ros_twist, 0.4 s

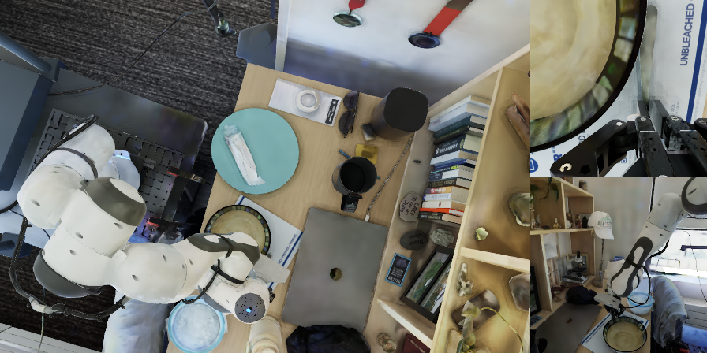R 497 -165 21, -1 0 -100, 97 -23 -1, 12. Camera 468 56 1367, -3 7 -100, 95 30 -1

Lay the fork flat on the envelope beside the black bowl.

twist: {linear: {x: 0.001, y: -0.001, z: 0.001}, angular: {x: 0.00, y: 0.00, z: 0.00}}
gripper: {position: 0.000}
